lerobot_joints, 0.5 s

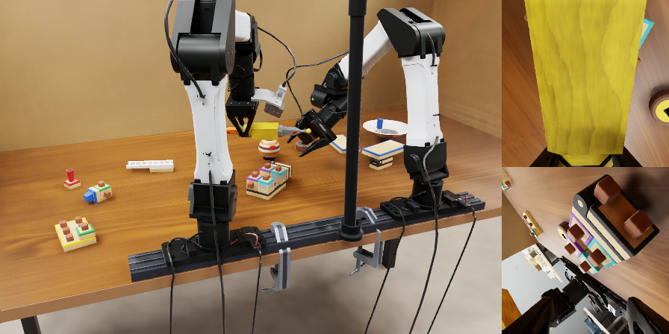R joints 12 104 61 -47 -57 29, 264 -45 100, -19 82 -54, -39 -57 -73, 47. L joints -29 85 73 -67 0 88, 255 101 168, 17 -11 -98, -86 47 -20, 30. Camera -722 420 517, 87 -30 -40, -33 -95 -1
{"right_j1.pos": 11.8, "right_j2.pos": 104.2, "right_j3.pos": 60.8, "right_j4.pos": -47.1, "right_j5.pos": -56.9, "right_j6.pos": 28.5, "right_grip.pos": 49, "left_j1.pos": -29.0, "left_j2.pos": 85.0, "left_j3.pos": 73.3, "left_j4.pos": -66.8, "left_j5.pos": 0.2, "left_j6.pos": 88.1, "left_grip.pos": 31}

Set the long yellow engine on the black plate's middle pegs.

{"right_j1.pos": 13.8, "right_j2.pos": 98.6, "right_j3.pos": 64.2, "right_j4.pos": -41.6, "right_j5.pos": -54.3, "right_j6.pos": 15.0, "right_grip.pos": 49, "left_j1.pos": -23.9, "left_j2.pos": 79.7, "left_j3.pos": 72.3, "left_j4.pos": -70.8, "left_j5.pos": 4.4, "left_j6.pos": 66.5, "left_grip.pos": 0}
